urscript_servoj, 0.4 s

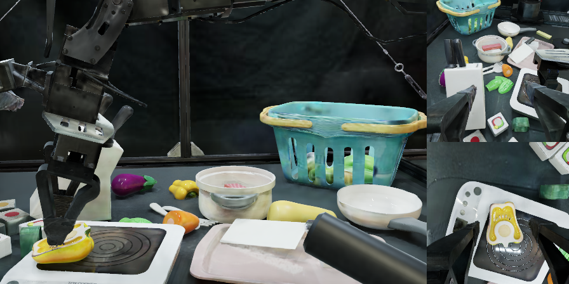R joints 4 45 -40 1 64 -4, -49 152 75, -4 33 -94, 99 15 1, 58. L joints 47 -55 78 85 -35 -76, 82 225 180, 17 -94 -28, -98 -20 8, 58. Camera -494 49 247, 97 -11 -21, -12 -99 0
servoj([0.0632, 0.7918, -0.6986, 0.0127, 1.1250, -0.0670]) # right
rq_move(0) # right
servoj([0.8142, -0.9547, 1.3690, 1.4849, -0.6149, -1.3256]) # left
rq_move(0) # left

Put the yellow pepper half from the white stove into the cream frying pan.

servoj([0.0638, 0.8138, -0.6972, 0.0114, 1.0887, -0.0654]) # right
